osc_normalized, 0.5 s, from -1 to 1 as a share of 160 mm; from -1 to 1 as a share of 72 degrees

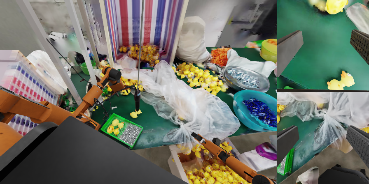R 455 -120 173, 56 47 -68, 7 -85 -53, 72. L 586 449 84, 34 -5 -94, 64 -72 26, 71. Base. Head 29 48. Camera 49 29 865, 59 31 -75, 48 -88 1

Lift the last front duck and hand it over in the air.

[0.000, 0.000, 0.000, 0.000, 0.000, 0.000, -1.00, 0.336, 0.069, -0.005, -0.071, -0.015, 0.385, -1.00, 0.000, 0.000, 0.000, 0.000, 0.000]
